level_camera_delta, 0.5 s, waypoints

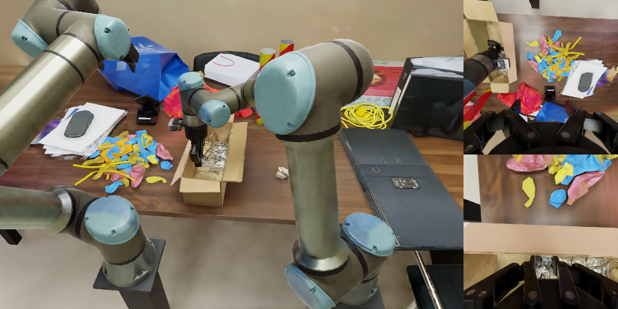R -120 738 803, 0 100 0, 12 0 99, 35. L -330 398 827, 2 88 48, -100 -1 6, 87. Camera 822, 0 66 75, 100 0 0

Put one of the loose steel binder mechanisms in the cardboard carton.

R500532500500500500465 L500500500500500500501
